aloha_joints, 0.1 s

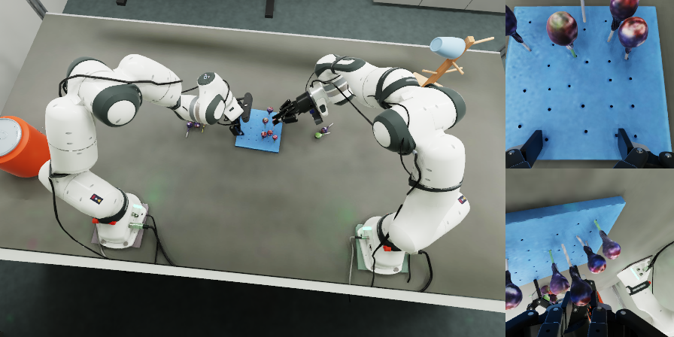R joints 35 33 -10 -112 79 110 66, 426 -65 110, -38 80 -47, -89 -18 42, 24. L joints -25 32 -20 -123 -26 166 76, 430 75 18, -1 -37 -93, -100 4 0, 85. Camera -200 -5 1206, 34 2 -94, 9 -100 2
[-0.432, 0.558, -0.345, -2.147, -0.446, 2.893, 1.331, 0.95, 0.615, 0.579, -0.179, -1.958, 1.378, 1.913, 1.150, 0.27]

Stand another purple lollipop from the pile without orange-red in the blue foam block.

[-0.432, 0.579, -0.344, -2.139, -0.443, 2.904, 1.339, 0.95, 0.644, 0.557, -0.183, -1.970, 1.357, 1.970, 1.172, 0.00]
